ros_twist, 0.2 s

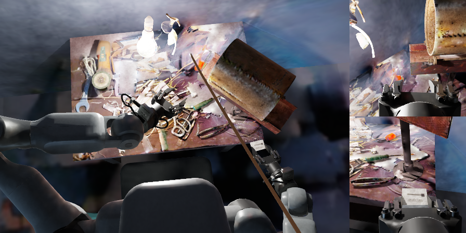R 243 -415 104, 73 14 -66, 19 -98 0, 53. L 429 -91 345, 56 -60 -58, -73 -69 0, 59. Camera 105 -43 1339, 24 -2 -97, -10 -100 0

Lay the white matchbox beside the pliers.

right_twist: {linear: {x: 0.180, y: 0.041, z: -0.163}, angular: {x: 0.00, y: 0.01, z: 0.00}}
right_gripper: {position: 0.048}
left_twist: {linear: {x: 0.000, y: 0.000, z: 0.000}, angular: {x: 0.00, y: 0.00, z: 0.00}}
left_gripper: {position: 0.060}
